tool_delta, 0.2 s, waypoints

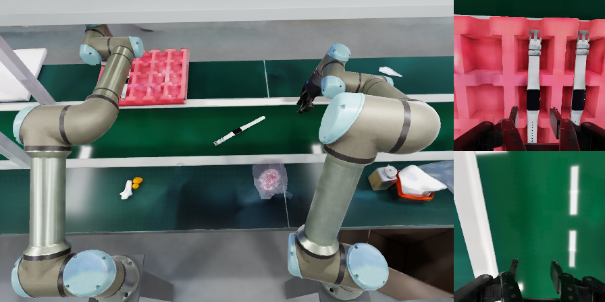R 316 953 784, -23 97 1, -9 -1 -100, 45. L -510 930 989, -1 99 14, -100 -1 -4, 45. Camera 1026, -1 86 51, 100 1 0

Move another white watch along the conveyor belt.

R623492470508501531499 L500500500500500500499
